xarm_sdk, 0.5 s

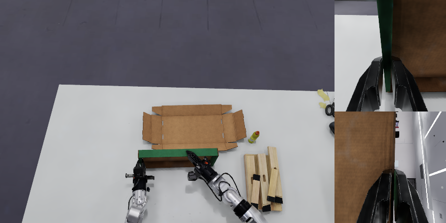R 346 -29 157, 74 67 -3, 7 -3 100, 3. L 331 169 88, 96 5 -27, 5 -100 -1, 9. Camera 42 37 1137, 45 2 -89, 1 -100 -2
right.set_servo_cartesian([346.3, -28.7, 157.1, 91.7, -3.7, 132.2])
right.set_gripper_position(29)
left.set_servo_cartesian([330.8, 168.7, 88.2, -177.3, -74.1, 0.4])
left.set_gripper_position(86)

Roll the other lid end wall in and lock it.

right.set_servo_cartesian([324.5, -47.1, 157.3, 92.0, -3.3, 132.2])
right.set_gripper_position(221)
left.set_servo_cartesian([330.9, 169.0, 86.3, -178.2, -73.8, 1.2])
left.set_gripper_position(0)
